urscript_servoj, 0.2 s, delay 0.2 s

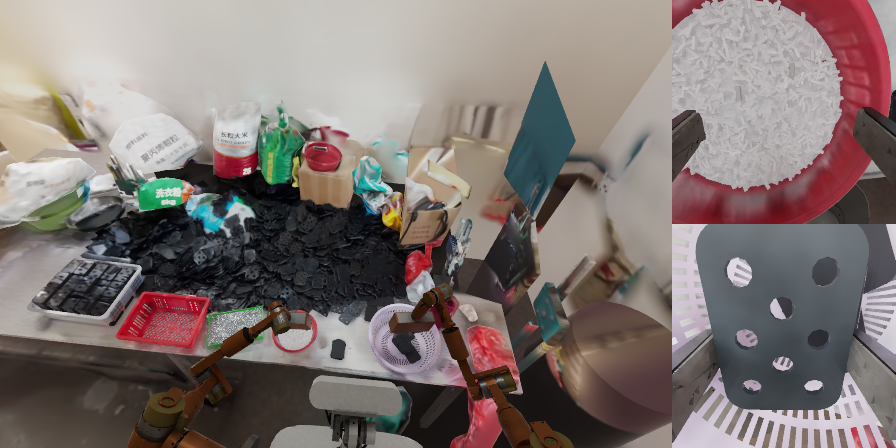R joints 163 -77 -100 -81 37 120 23, 493 -210 112, -1 16 -99, 21 -97 -16, 54. L joints 26 79 -55 -100 -32 105 -61, 488 221 107, 22 -15 -96, -2 -99 15, 72. Camera -92 30 1322, 70 5 -71, 8 -100 1
servoj([2.8408, -1.3358, -1.7407, -1.4061, 0.6480, 2.0943, 0.3970]) # right
rq_move(91) # right
servoj([0.4606, 1.3740, -0.9568, -1.7436, -0.5601, 1.8305, -1.0663]) # left
rq_move(37) # left

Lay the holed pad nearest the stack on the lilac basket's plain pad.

servoj([2.8467, -1.3518, -1.7634, -1.3859, 0.5606, 2.1153, 0.3539]) # right
rq_move(108) # right
servoj([0.4520, 1.3724, -0.9096, -1.7425, -0.5141, 1.8702, -1.0859]) # left
rq_move(39) # left
